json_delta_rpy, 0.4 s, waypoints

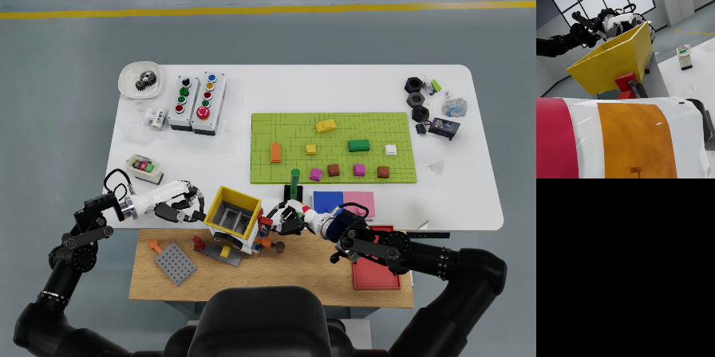R 358 -5 184, -1 100 -8, 90 -3 -44, 21, tips -71 113 181, -80 164 200, -69 120 145, -87 120 134, -108 124 127. L 363 161 215, -52 -83 -21, 85 -50 -14, 17, tips -1 144 170, 5 186 182, 17 144 132, 32 153 122, 53 161 116. Camera 19 -29 1207, 41 2 -91, 2 -100 -2

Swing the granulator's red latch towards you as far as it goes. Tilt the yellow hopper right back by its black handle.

{"right": {"position": {"x": -12.6, "y": 4.5, "z": -3.4}, "rotation": {"roll": -0.2, "pitch": -0.6, "yaw": 0.2}, "grip": 0.04, "index": {"index_x": 0.0, "index_y": -0.1, "index_z": 0.0}}, "left": {"rotation": {"roll": 0.6, "pitch": -0.5, "yaw": 0.3}, "grip": 0.05}}
